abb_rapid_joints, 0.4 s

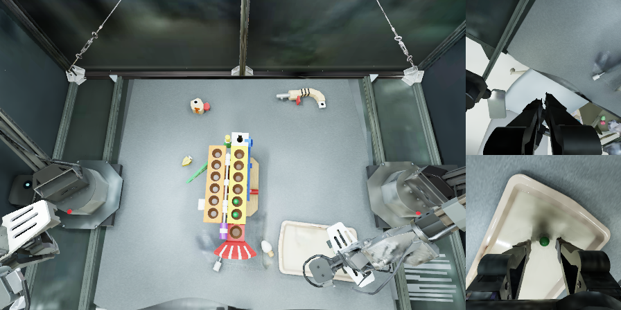R joints 36 -2 47 0 43 12, -159 -259 21, -1 2 -100, -91 -42 0, 31. L joints -56 -39 19 1 92 -2, -157 356 315, -25 -18 -95, 57 -82 0, 0. Camera -146 29 828, 32 1 -95, 1 -100 0
T_ROB_R: MoveAbsJ [35.7,-1.6,46.7,0.3,43.0,11.9], vmax, fine, tool0;
T_ROB_R: g_MoveTo 30.5;
T_ROB_L: MoveAbsJ [-56.3,-38.9,18.5,0.7,92.0,-1.8], vmax, fine, tool0;
T_ROB_L: g_MoveTo 0.0;

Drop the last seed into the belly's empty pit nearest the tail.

T_ROB_R: MoveAbsJ [35.4,-0.8,47.2,0.6,42.1,11.1], vmax, fine, tool0;
T_ROB_R: g_MoveTo 31.1;
